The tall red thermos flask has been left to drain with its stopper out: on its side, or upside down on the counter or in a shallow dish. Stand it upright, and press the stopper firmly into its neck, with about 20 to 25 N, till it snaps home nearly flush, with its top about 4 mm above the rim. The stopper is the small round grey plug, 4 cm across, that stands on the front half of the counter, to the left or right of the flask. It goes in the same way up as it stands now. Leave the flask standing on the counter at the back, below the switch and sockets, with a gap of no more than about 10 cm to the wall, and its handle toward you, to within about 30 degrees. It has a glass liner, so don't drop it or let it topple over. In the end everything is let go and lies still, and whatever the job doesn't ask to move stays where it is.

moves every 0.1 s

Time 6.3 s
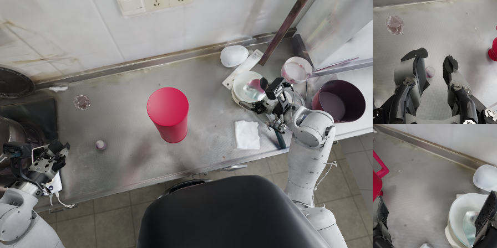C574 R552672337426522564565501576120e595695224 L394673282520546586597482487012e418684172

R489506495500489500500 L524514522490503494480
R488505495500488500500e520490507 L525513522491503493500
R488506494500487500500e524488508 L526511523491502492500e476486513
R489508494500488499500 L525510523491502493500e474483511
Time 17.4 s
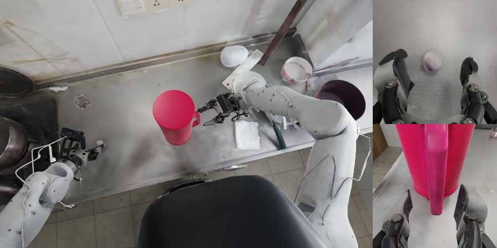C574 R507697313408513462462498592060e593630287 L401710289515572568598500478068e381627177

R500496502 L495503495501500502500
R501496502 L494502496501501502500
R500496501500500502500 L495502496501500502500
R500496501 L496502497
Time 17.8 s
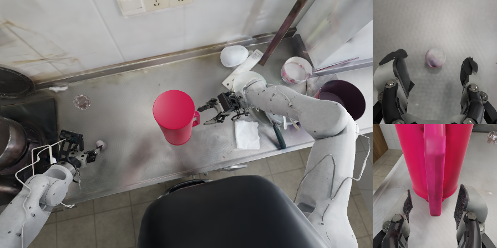C574 R507696314408512463462498592060e593631287 L399710288514571569597503478068e381626177

L499502498
hold
hold
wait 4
R492498497500499500485
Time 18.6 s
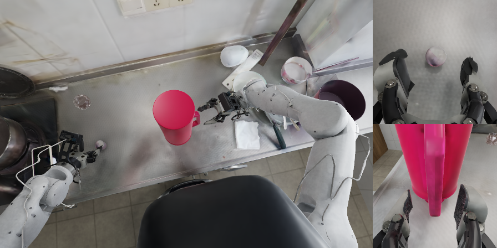C574 R507695314408511463462497592057e593631287 L399711287513571569597503478068e381626177

R486497494500498500485
R484496493500497500490
R487497494
R490497496
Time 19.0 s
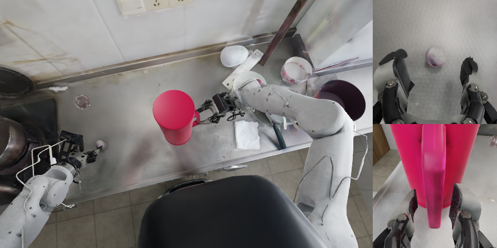C574 R502694311409511460460498592045e591630288 L399711287513571569597503478068e381626177

R491498496
R492499497
R492500496
R492501496
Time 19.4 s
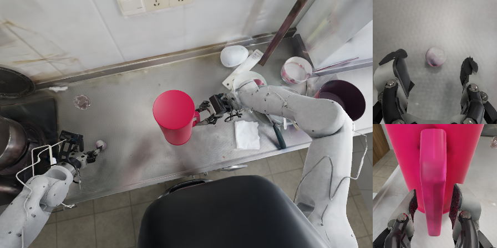C574 R499694310409511460460497592045e590630288 L399711287513571569597503478068e381626177

R492501496
R495500497
R498500498499499500460
R499500499500499500460
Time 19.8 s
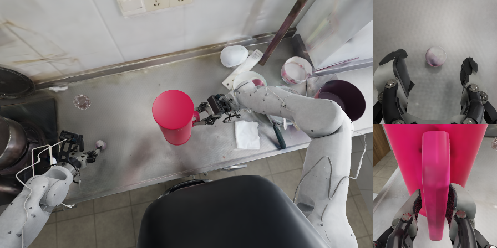C574 R498694310409511460459498591025e589630288 L399711287513571569597503478068e381626177

R499501500500500500467
R499501499500500500482
R499501499500500500482
R499501499500500500482
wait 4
R499486502504500498490
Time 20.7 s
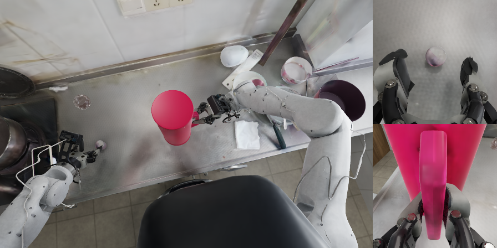C574 R497694309409512460459497591018e590629288 L399711287513571569597503478068e381626177

R499471504508500497490
R499469510514500496490
R497474515517501497490
R495476515518500497490
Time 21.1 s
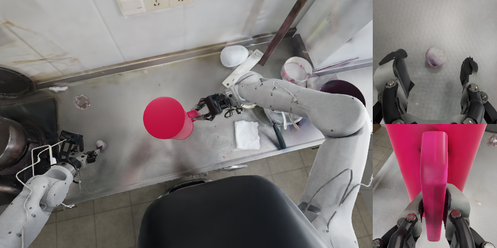C574 R497689312412529463457483589018e593618286 L399711287513571569597503478068e381626177

R495477515518500497490
R495478515519500497490
R495479514518500497490
R495481513518500497490
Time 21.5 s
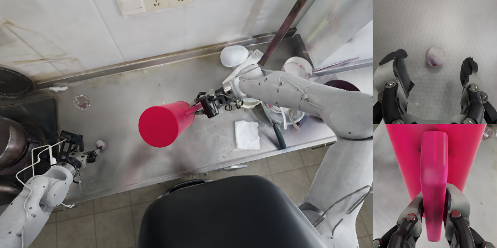C574 R496685317415545472454464581018e594610284 L399711287513571569597503478068e381626177

R494482514518500497490
R495484513518500497490
R494484513519500497490e507487492
R494484512518500496490e507488492
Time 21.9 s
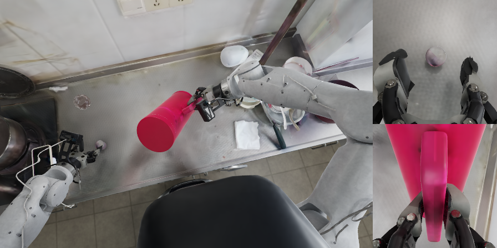C574 R496684322420558485450449570018e596603281 L399711287513571569597503478068e381626177

R493482513518500497490
R492481513519499498490
R493483512519499497490
R493484512518499496490
